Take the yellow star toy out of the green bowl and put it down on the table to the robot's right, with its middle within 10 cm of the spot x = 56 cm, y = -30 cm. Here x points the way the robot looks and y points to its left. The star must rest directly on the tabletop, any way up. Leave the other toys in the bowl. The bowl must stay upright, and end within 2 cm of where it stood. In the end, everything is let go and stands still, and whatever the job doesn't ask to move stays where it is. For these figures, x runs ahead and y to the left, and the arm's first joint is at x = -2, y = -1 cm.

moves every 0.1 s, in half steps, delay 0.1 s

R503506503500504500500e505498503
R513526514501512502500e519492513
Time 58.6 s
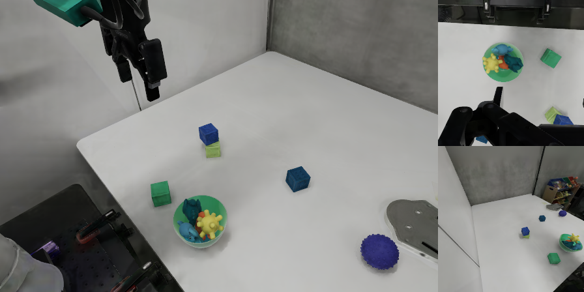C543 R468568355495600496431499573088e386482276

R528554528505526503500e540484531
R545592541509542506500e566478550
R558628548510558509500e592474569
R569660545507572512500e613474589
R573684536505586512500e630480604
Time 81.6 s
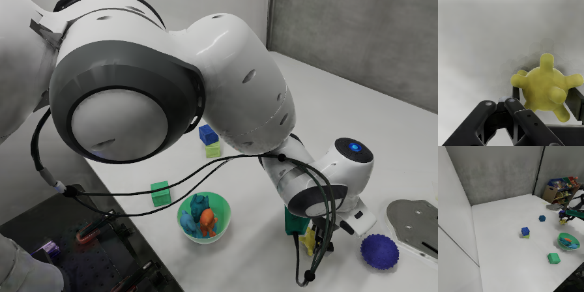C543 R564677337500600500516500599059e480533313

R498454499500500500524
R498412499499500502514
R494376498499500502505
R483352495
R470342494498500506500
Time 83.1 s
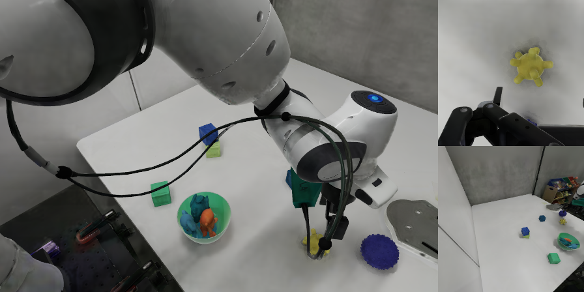C543 R564651337500600500516500599088e473516311

hold
R501504502
R502506501
R504504501
R504504501
R504504501
R504504501
R504504501
R506504502
R504504501
R506504502
R506504502
R506504502
R506502502
R506500502
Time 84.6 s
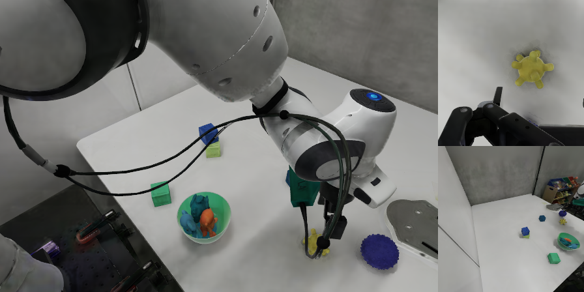C543 R563651336500600500516500599088e472515310

R506500502
R504500501
hold
hold
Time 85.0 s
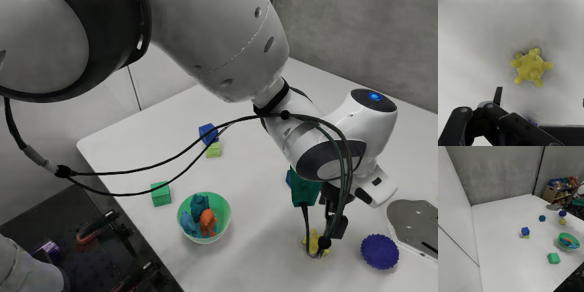C543 R564651336500600500516500599088e472515311

done
